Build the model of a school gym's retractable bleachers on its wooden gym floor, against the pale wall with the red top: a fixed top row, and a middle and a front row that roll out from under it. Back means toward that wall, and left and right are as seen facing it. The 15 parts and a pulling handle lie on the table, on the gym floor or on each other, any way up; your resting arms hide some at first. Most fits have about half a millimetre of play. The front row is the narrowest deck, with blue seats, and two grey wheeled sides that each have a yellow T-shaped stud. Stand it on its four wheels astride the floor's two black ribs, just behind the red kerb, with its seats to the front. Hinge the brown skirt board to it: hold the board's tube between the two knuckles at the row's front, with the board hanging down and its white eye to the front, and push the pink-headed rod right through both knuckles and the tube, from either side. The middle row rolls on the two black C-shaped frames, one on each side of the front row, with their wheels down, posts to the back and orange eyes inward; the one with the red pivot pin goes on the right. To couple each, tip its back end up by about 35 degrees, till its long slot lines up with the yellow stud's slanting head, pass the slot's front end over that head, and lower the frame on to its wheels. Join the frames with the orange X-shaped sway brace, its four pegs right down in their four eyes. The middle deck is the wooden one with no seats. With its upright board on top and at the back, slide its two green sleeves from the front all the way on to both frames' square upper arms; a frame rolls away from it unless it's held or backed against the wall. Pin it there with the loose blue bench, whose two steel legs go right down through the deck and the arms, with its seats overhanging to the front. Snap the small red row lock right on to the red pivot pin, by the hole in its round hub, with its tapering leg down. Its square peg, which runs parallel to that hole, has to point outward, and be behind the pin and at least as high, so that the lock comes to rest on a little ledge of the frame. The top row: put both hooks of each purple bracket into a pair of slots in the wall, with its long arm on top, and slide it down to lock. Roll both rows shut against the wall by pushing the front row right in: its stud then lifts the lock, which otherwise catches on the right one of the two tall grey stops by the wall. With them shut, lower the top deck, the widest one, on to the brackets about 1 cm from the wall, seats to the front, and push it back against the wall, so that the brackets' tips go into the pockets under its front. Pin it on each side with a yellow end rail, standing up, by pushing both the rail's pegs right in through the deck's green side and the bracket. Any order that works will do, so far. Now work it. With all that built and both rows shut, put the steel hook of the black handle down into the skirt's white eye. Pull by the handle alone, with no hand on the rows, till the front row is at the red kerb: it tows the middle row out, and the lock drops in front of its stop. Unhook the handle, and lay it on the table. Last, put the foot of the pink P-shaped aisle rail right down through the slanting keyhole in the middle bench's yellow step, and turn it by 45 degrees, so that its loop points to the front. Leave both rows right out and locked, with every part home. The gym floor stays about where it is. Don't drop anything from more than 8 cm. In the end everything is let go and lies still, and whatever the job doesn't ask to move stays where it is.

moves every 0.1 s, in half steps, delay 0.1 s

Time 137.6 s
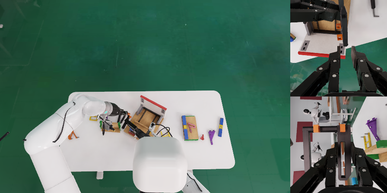C561 R473801368435515575511599490023e571767248 L475779371528591532414509550020e414674297

R483496494494508513490
R489492504493510511490
R488492503494508510490
R492494498
hold
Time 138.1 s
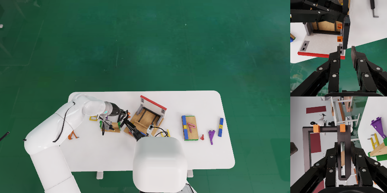C561 R471801368439513578502599485023e563770243 L474779371528591532414509550020e414674297

hold
hold
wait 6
L505518504
L510530508
L511534507501502502500
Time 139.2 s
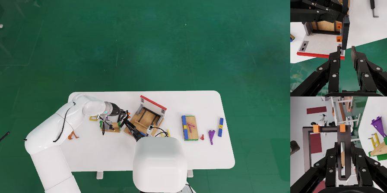C561 R471801368439513578502599485023e563770242 L475782372528591532414509549020e414675298

L507520503
L507516503
L508516505
L508516505
L507514503
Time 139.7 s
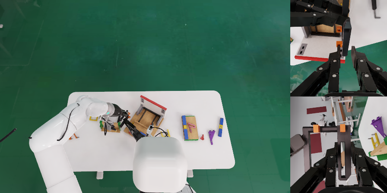C561 R471801368439513578502599485023e563770242 L476786373528591532414508550020e416678299

L506514506
L505514504
L505512504
L504508502
L504504502
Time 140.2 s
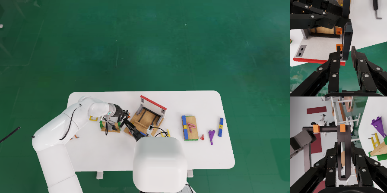C561 R471801368439513578502599485023e563770242 L477789374528591532414508550020e417680300

L503502501500500500480
L503502501500500500479
L503500501500500500489
L501500502500500500490
L501500502500500500490
hold
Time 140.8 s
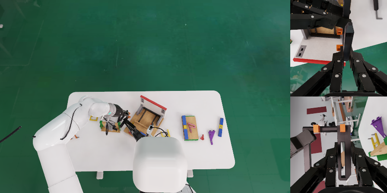C561 R471801368439513578502599485023e563770242 L477789374528591532414509550010e417680300

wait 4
R500500500502500499514
R499502498502500499510
R499502498500500500508
R504508500
R513504487
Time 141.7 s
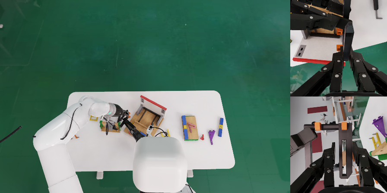C561 R471800367439512578501599486032e564770240 L477789375528591532414509550010e417680300

R522500475
R538502459
R546502449
R559504467500494488500 L499486494501500497490
R568506490501490478500 L496472489500498493490
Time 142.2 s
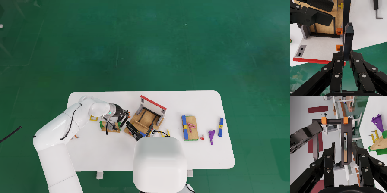C561 R477798358437513577503599486032e573768236 L477789374528591532414509551010e415681299

R581498507506490475500 L501480506509498480490
R585494510509490480500 L509500518515502470490
R584496508508490481500 L504526523519502470490
R581496507506490483500 L503540524520498472490
R581490507506490483500 L503552521525498476490
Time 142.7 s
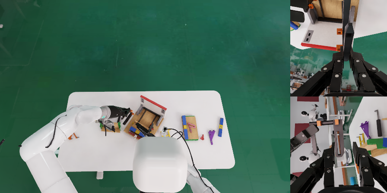C561 R494797358433520571519598491032e594758242 L482788379548576543419519556010e402692292

R583492511504492484500 L500558523527496479490
R585492510504494484500 L497568518529494485490
R582492509503494482500 L494576517530492487490
R581492507503494482500 L500578504531492493490e502592476
R582486512505496481500 L495584496527488495490
